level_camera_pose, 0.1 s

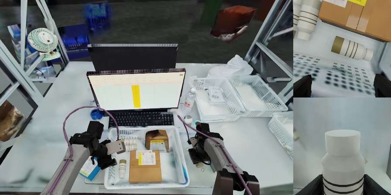R 268 793 288, 7 100 2, 98 -8 19, 37. L -163 721 274, 35 93 12, 35 -1 -94, 63. Camera 880, 0 73 68, 100 0 0
R567698322507600502598492519037 L459680318535593512535499406063

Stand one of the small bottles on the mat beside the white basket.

R567704326505599511598493520032 L462679318530595509525501403062
